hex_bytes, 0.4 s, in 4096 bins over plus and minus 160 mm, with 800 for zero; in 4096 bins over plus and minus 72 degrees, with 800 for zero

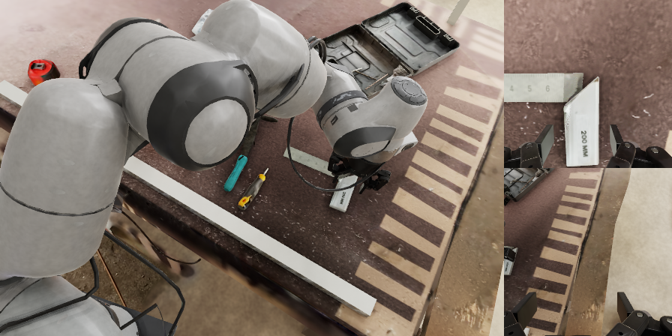R 552 459 190, 17 87 46, 94 -1 -33, 88. L 304 814 444, 0 100 1, 91 0 -41, 66. Camera 854, 6 86 51, 100 -7 0

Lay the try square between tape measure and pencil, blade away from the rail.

8008008008008008000007F97EC8F0800800800421
